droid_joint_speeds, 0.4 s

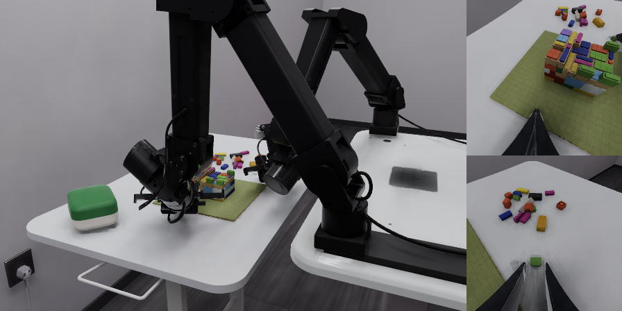R joints 69 141 81 -61 53 129, 241 -68 20, 61 -59 -53, -70 -72 0, 26. L joints -3 122 39 30 46 47, 345 154 16, 33 -75 -57, -91 -41 1, 0. Camera -72 841 409, 38 -86 -34, -91 -40 0

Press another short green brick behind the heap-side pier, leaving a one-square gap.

[-0.03, 0.00, -0.03, 0.07, 0.02, -0.05, 0.71, 0.00, 0.00, 0.00, 0.00, 0.00, 0.00, 1.00]
